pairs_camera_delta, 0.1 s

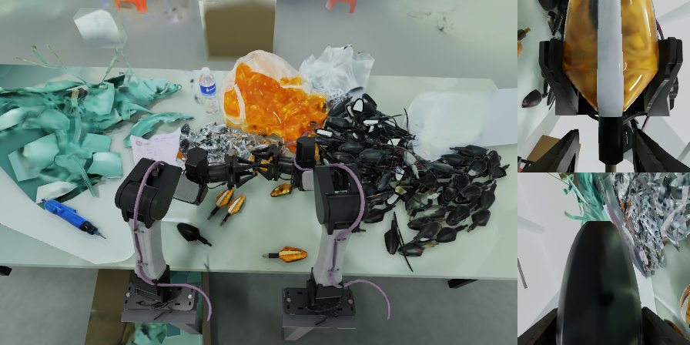R -12 -43 948, -93 -18 32, 6 80 60, 51. L -17 -9 908, 98 -11 14, 0 -79 -61, 35. Camera 901, 2 -57 -82

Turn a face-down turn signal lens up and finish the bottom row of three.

R: rotation rx=+0.1 ry=+0.0 rz=+0.0 grip=-41 | L: position x=+5 y=-2 z=+2 rotation rx=-0.6 ry=-1.0 rz=-1.3 grip=+1
